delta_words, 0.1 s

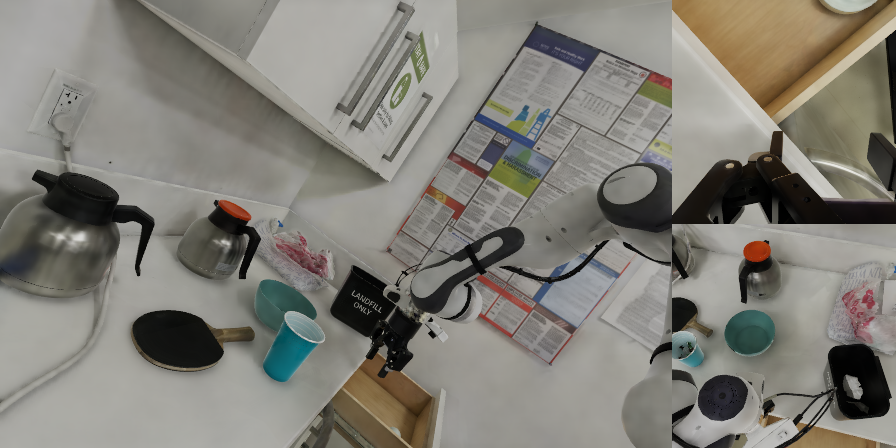R 364 384 878, 2 100 2, 44 0 -90, 63. Camera 425, 9 14 99, 85 -53 0

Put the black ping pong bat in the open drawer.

R left 62 up 47 near 47 ccw 3 tipright 1 close 1
